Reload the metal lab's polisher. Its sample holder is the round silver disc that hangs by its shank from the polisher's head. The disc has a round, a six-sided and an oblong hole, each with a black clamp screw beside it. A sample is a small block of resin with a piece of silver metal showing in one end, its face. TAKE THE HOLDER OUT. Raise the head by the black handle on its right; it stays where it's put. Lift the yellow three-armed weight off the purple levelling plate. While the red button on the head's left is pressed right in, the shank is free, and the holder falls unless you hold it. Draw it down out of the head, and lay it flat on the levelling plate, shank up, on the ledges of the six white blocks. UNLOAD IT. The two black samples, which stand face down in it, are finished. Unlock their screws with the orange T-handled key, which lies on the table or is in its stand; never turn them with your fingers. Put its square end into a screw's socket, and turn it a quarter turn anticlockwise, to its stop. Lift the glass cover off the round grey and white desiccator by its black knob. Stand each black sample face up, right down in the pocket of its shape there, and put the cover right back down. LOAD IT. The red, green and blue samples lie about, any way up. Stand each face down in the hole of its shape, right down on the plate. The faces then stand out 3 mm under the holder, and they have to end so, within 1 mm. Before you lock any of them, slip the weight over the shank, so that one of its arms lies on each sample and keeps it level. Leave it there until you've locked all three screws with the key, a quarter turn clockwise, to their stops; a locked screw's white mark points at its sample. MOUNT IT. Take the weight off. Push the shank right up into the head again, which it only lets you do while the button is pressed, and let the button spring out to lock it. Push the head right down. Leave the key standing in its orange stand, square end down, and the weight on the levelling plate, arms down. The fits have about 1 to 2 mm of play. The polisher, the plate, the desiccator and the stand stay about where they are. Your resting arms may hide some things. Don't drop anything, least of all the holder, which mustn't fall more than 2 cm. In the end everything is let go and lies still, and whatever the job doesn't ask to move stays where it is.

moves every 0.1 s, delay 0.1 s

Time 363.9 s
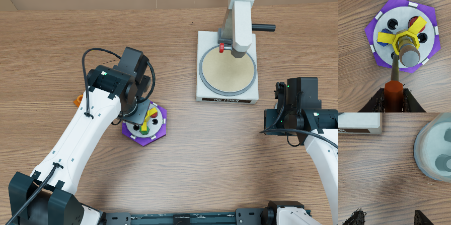C571 R576697305500594533600500499042 L477685306504599510596499471014

L501505502
L501505502
L501505502
L501505502
L500505501
L500505500
L500505500
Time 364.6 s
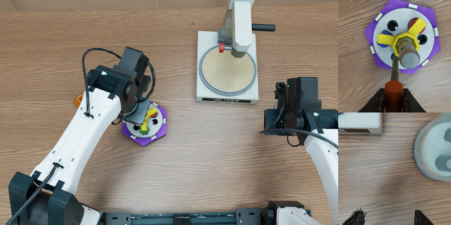C571 R576697305500594533600500499042 L477685306505599511596499471014

L500504501
L500504501
L500504500
L500504500
L500504500
L500503501
L501503501
L501503501
L500503501
L500503501
L500503501
L500503501
L500503501
L500506500
L500508499
L500508498
L500505498
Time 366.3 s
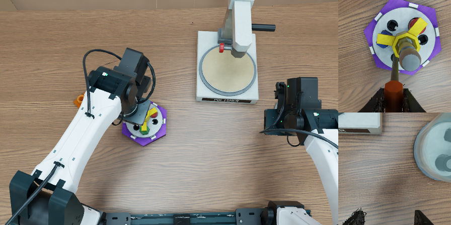C571 R576697305500594533600500499042 L477687306504599510596499472014

L500502500
hold
hold
L500504500
L500507499
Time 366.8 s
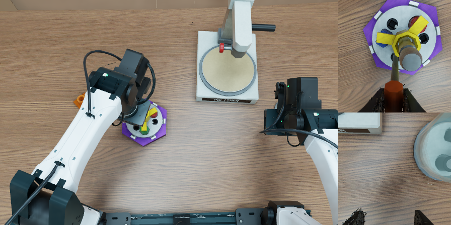C571 R576697305500594533600500499042 L477687306504599510596499471014

L500508499
L500500500500500500490
hold
L500499500
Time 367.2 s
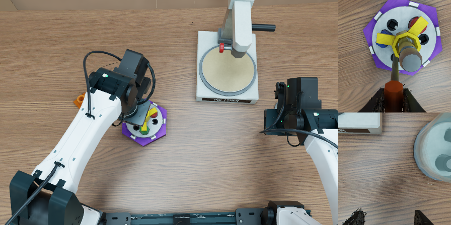C571 R576697305500594533600500499042 L477687306504599511596499471014

hold
L501491503502500499490
L502482506503500499490
L502473505503500499490
L503466506503500499490
L502470506503500499490
L503476506
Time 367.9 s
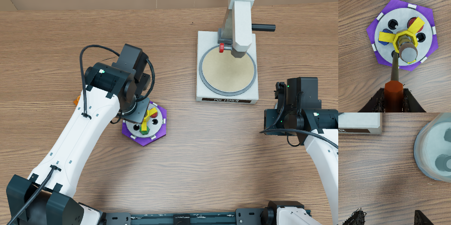C571 R576697305500594533600500499042 L477680306505599512596499471014

L502492504500500499490
L502504503
L501514502
L501521500499500500490
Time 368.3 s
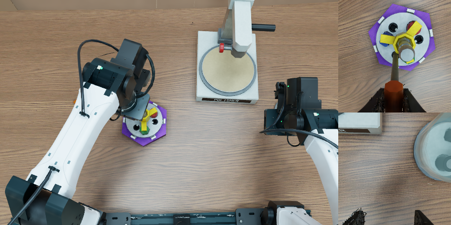C571 R576697305500594533600500499042 L477680307505599512596499471014

L501521498498500500490
L500518496497500500490
L500511496
L500506497
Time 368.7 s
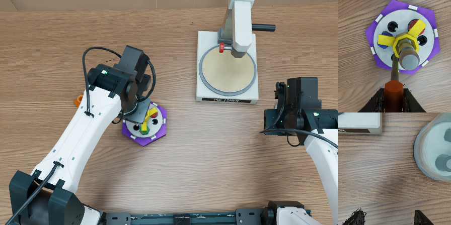C571 R576697305500594533600500499042 L477686306504599510596499472014

L501502499
L501502500
L501502500
L502502500
L502502499
L502502499
L501502499
L501502499
L501502499
L502502499
L502502500
L501501500
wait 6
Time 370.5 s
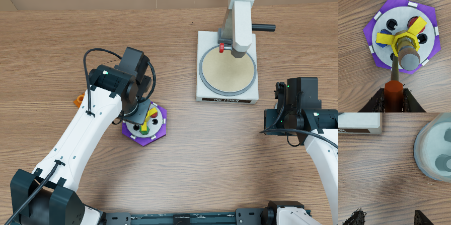C571 R576697305500594533600500499042 L477686306505599509596498471014

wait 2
L500502500
L499504500
L499504500
L499503499
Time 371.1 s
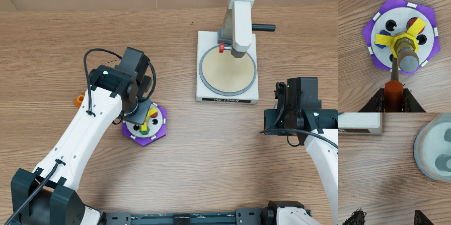C571 R576697305500594533600500499042 L477687306505599509596498471014

L499502500
L499502500
L499502500
hold
L499502499
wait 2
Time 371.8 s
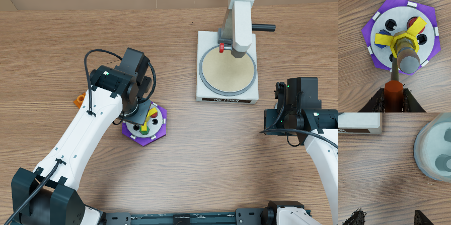C571 R576697305500594533600500499042 L477687306505599509596498471014

hold
L499501500
L498502499
L498502499
L498502499
L498502499
L498502499
L498502499
L498502499
L498502499
L498502499
L498502500
L498503501501500500490
L498503501
L498503501
L499503501
L499503501
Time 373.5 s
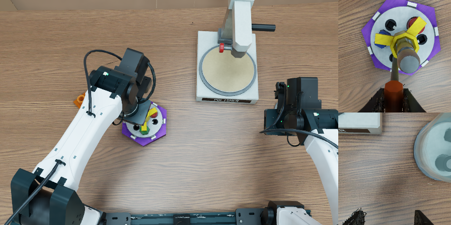C571 R576697305500594533600500499042 L477687306505599510596498471014

L498503501
L498503501
L498503501
L499503501
L498503502
L498503502
L498503502
L498503502
L498503502
L499503502
L498503502
L498503502
L498503502
L498503502
L498506501
L498509500
L497510499499500500490
L497512500
L498515501
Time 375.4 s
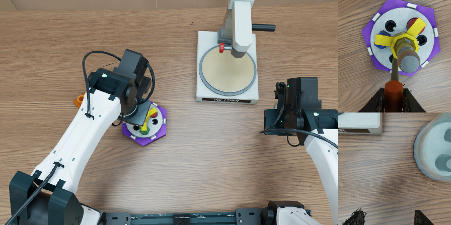C571 R576697305500594533600500499042 L477687306506599511596497471014

L498515501
L500500500500500500490
L500500500
L500499500
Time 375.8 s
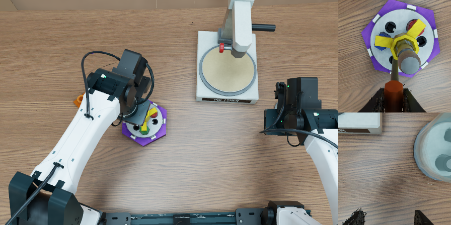C571 R576697305500594533600500499042 L477687307507599512596497471014

hold
L500497500
L500497500
L501489503502500499490
L502480506503500499490
L502471506503500499490
L502464507504500499490
L502469506504500499490
L502475505504500499490
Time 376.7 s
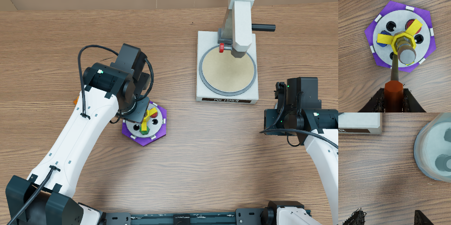C571 R576697305500594533600500499042 L477680307507599512596497471014

L501490504
L501500503502500500490
L500510503
L500517502
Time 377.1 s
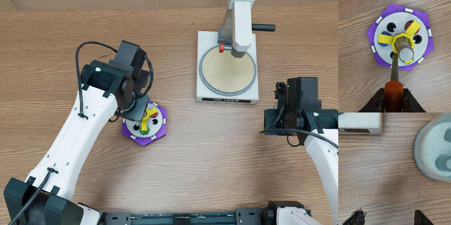C571 R576697305500594533600500499042 L477680307507599512596497471014

L500517500501500500490
L499514498500500501490
L499506498
hold
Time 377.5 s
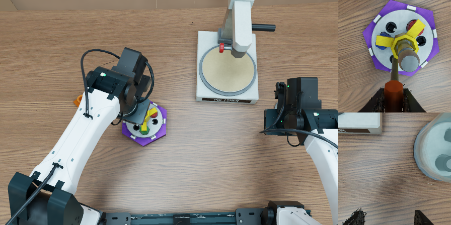C571 R576697305500594533600500499042 L477687306506599511596497471014

L500497500
L500497501
L500497501
L500497501
L500497501
L500497501
L500497501
L499497501
L500497501
L500497500
L500497501
L499497501
L500497501
L500497501
L500497500
L500497501
L499497501
L499497501
L500497501
L500497500
L500497501
L500497501
L500497501
L499500500
L499503499500500500490
L499506497
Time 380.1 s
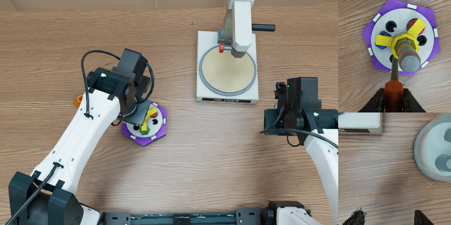C571 R576697305500594533600500499042 L477687307506599511596497471014

L499506497
L499507497
L499509497
L500500500500500500490
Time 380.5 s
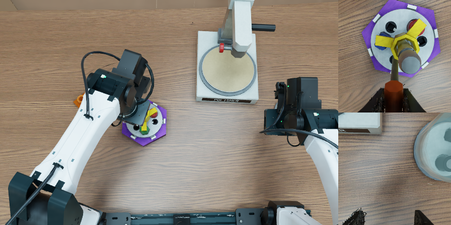C571 R576697305500594533600500499042 L477687306507599512596497471014

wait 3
L501496503
L502491507
L502482507
L502475506
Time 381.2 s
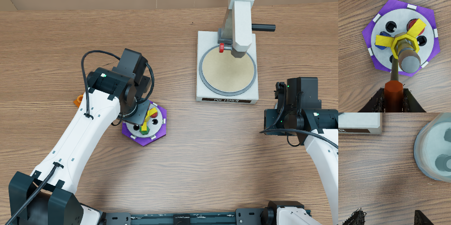C571 R576697305500594533600500499042 L477686307506599511596497471014

L502475504
L502480504
L501494502
L501505502500501500490
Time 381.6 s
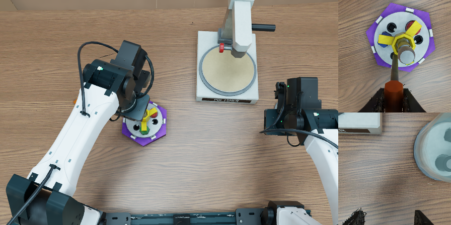C571 R576697305500594533600500499042 L477680307506599511596497471014

L501514501
L500521500
L499520498
L499515495
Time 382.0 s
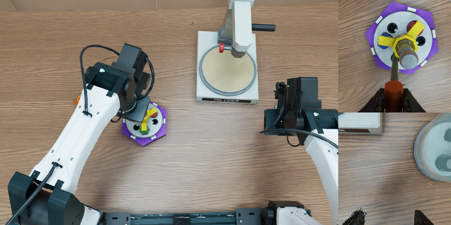C571 R576697305500594533600500499042 L477685307506599511596498471014

L499508495
L499502495
L500499497
L500498497
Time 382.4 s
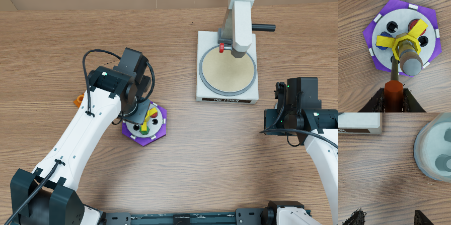C571 R576697305500594533600500499042 L477687307505599511596498471014

L499498497
L499498497
L499498497
L500498497
L500498497
L500499497
L499498497
L499498497
L499498497
L500498497
L500498497
L500499497
L500499498
L499499498
L499499498
L500499498
L500499498
L500499498
L500499498
L500499498
L500499498
L499497497
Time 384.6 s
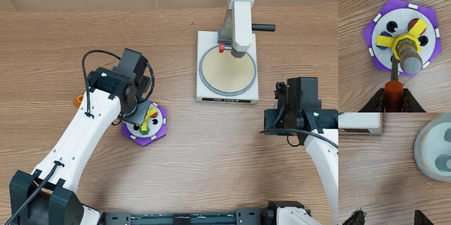C571 R576697305500594533600500499042 L477687307506599511596498471014

L499495496
L498491494502500499490
L497487492503500499490
L494482492
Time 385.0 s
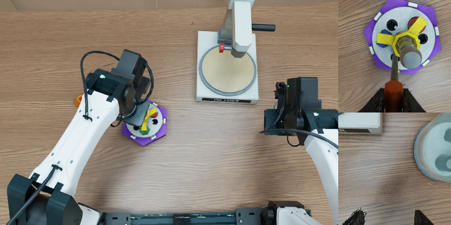C571 R576697305500594533600500499042 L476685305506599513596498471014

L492480492500500500490
L496481499496500501490
L500478510494500502490
L507488519494500502490
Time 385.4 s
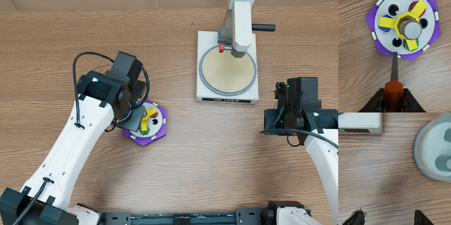C571 R576697305500594533600500499042 L474679301505600508595498470014

L511504521493500502490
L509517515495500502490
L506521509497499501490
L504518505
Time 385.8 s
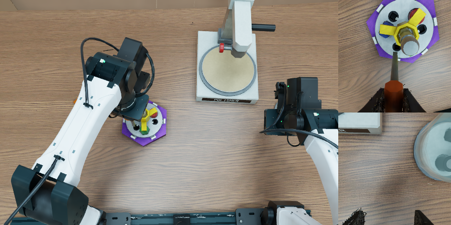C571 R576697305500594533600500499042 L476681307503600504595498470014

L503519501497499501490
L502514501
L503510501
L503508501
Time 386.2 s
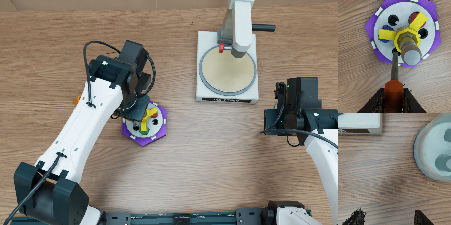C571 R576697305500594533600500499042 L476684307503600504595498470014

L503508501
L503508501
L503508501
L503507501
L503507501
L502506501
L502506501
L502506501
L502506501
L502506501
L502506501
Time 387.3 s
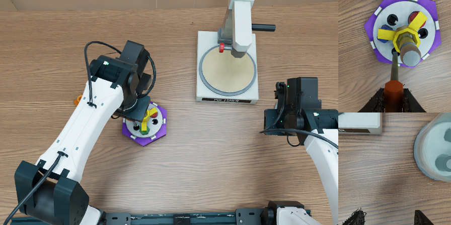C571 R576697305500594533600500499042 L477685307503600503595498470014

L501504501
L501502501
hold
hold
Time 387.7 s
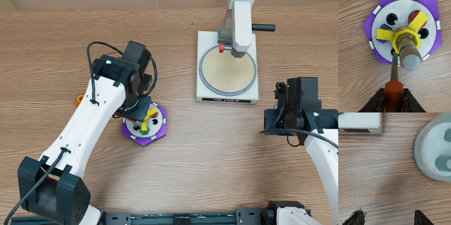C571 R576697305500594533600500499042 L477686307502600501596498470014

hold
L501501501
L502503501
L501502500
L500502499
L499502499
hold
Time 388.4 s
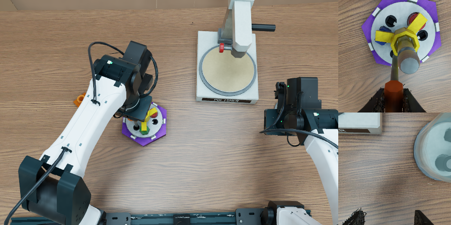C571 R576697305500594533600500499042 L477686307502600502596498470014

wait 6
L500503499
L500506499
L499506498
L500505499
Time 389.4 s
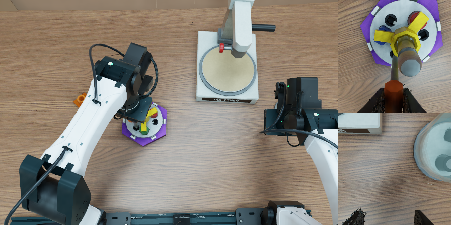C571 R576697305500594533600500499042 L477688307502600501596498470014

L500505500
L500503500
hold
hold
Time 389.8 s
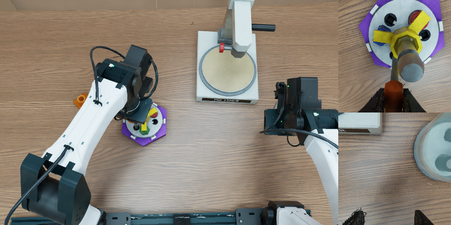C571 R576697305500594533600500499042 L477690307502600501596498470014

hold
L498510495496500501490
L497520491492500503490
L497520491492511502490
L497519492492522502490
L497519491492535502490
L497519492492544501490
L497519492492552501490
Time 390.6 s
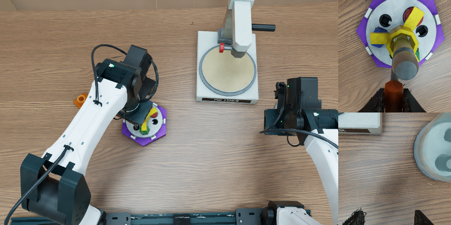C571 R576697305500594533600500499042 L477690306502600501586498448014

L497519492492558500490
L497519492492562500490
L497519492491565500490
L497519493491565500490
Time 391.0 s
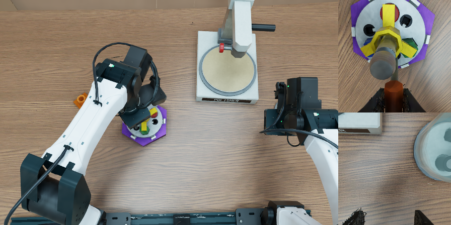C571 R576697305500594533600500499042 L477690306502600499545498411014

L497519493491565500490
L497519494491562500490
L497519494491559500490
L497519494491553500490
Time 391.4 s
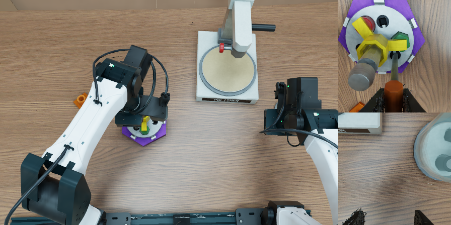C571 R576697305500594533600500499042 L476690307501600497487498401014

L497519495491548500490
L497519495491533501490
L497519495491521501490
L497519495491511501490
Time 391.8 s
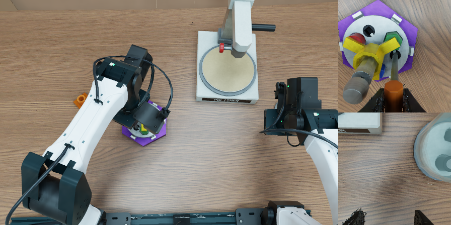C571 R576697305500594533600500499042 L476690307501600497454497411014

L497519495491508501490
L497519495491507502490
L497519495492506502490
L497519495492506502490
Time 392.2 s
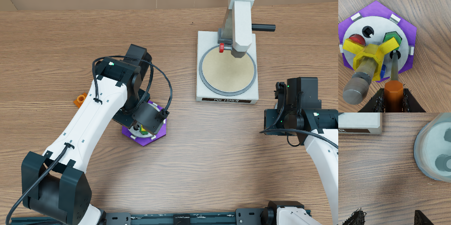C571 R576697305500594533600500499042 L476690307501600496452497412014

L497519494492506502490
L498518495492504502490
L498517495493502502490
L498514496494498501490
L499511496495494501490
L499508497497489500490
L500505498499486500490
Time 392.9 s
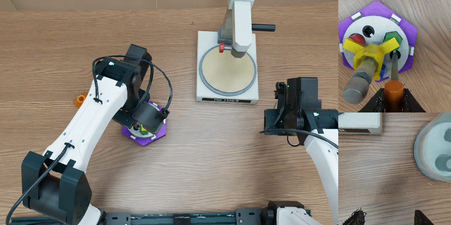C571 R576697305500594533600500499042 L476690307501600496456497410014

L500500498499486500490
L500495498500487500490
L500489502500491500490
L501482505500494500490
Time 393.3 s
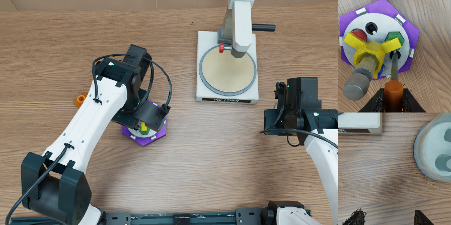C571 R576697305500594533600500499042 L476690307501600496468497405014

L502474507501497499490
L501470506
L501468503502497499490
L502466500502496499490
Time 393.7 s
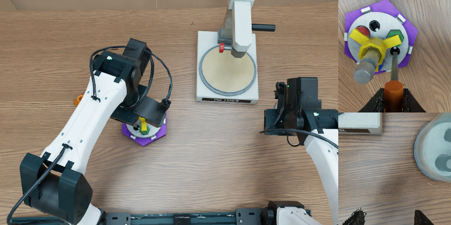C571 R576697305500594533600500499042 L476683307501600495470496405014

L501470489502487499490
L501475480502479499490
L499480470503467499490
L497483462504458499490
